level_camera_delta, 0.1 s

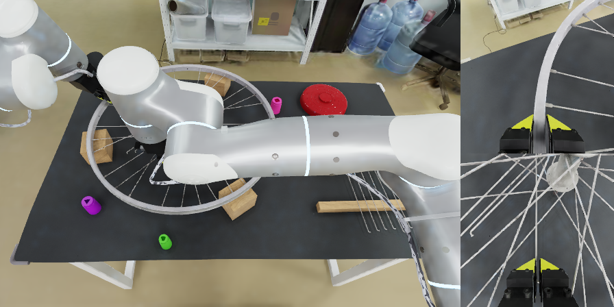R -157 650 412, 0 99 14, 100 0 -1, 4. L -380 639 642, 13 94 32, 93 0 -38, 14. Camera 722, 3 83 56, 100 -4 0

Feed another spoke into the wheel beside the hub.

R500501500500500500515 L500500500500500500486
